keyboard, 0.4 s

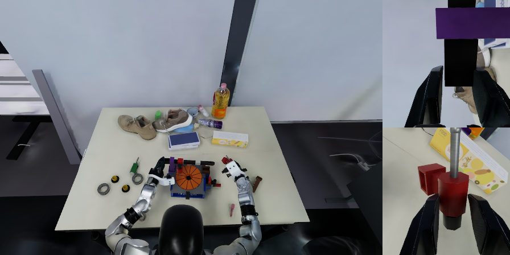R 244 896 530, -17 38 91, 81 -48 34, 27. L -107 827 501, 30 1 95, -1 100 0, 26. Camera 987, 2 75 66, 100 -3 0

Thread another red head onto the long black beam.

R> a3 r17 s5 i6 q4 l14 x27 L> x26
